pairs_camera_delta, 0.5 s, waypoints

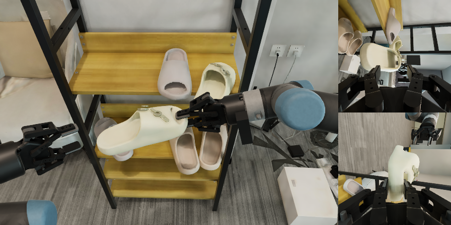R 40 17 667, -94 19 27, -33 -66 -68, 27. L -221 59 580, 80 -31 51, 14 -74 -66, 51. Camera 1401, -1 -69 -72

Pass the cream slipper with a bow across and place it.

R: position x=-60 y=-29 z=+29 rotation rx=+3.9 ry=+19.9 rz=+33.4 grip=-27 | L: position x=-25 y=-1 z=-3 rotation rx=+0.1 ry=-11.2 rz=-12.0 grip=-1
